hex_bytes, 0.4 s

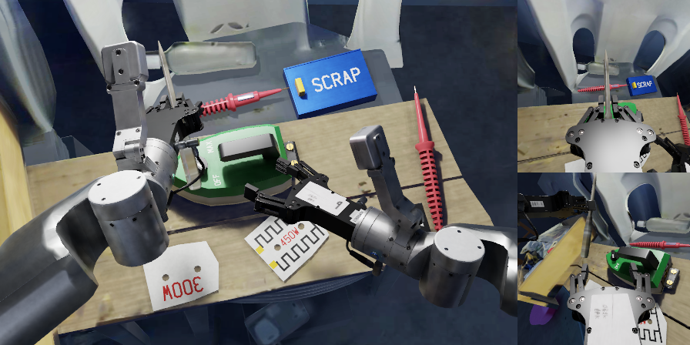R 17 906 302, -82 23 52, 56 51 65, 69. L -110 851 387, 6 62 78, 97 -22 10, 13. Camera 1119, 0 95 33, 100 0 0

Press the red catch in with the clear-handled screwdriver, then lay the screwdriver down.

7FF6738EF7258BC9070077FE7FA7FF800800800FFF
